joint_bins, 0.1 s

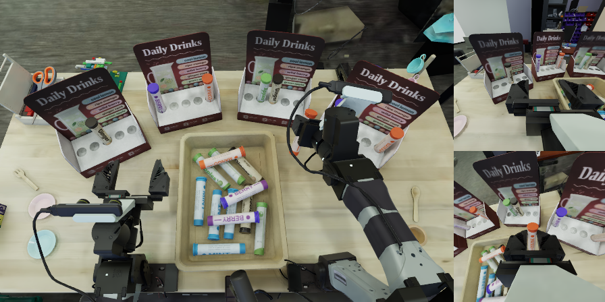R joints 8 69 48 -14 4 15, 392 -210 178, 82 4 -57, -8 -98 -18, 27. L joints 0 2 0 -1 0 1, 266 248 178, 100 0 -4, 0 -100 -1, 93. Camera -13 3 844, 43 1 -90, 0 -100 -2

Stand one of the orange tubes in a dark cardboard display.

140 131 124 145 152 122 29 128 128 128 128 128 128 255
